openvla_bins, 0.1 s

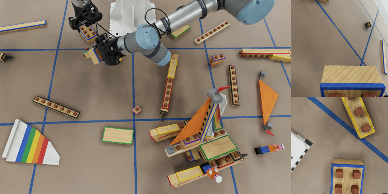R -303 -356 954, -18 28 94, -75 59 -31, 86. L -218 -202 865, -75 2 66, -38 -83 -40, 64. Camera 816, 5 -41 -91

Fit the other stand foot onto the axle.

128 128 128 128 128 128 248 128 128 128 128 128 128 72
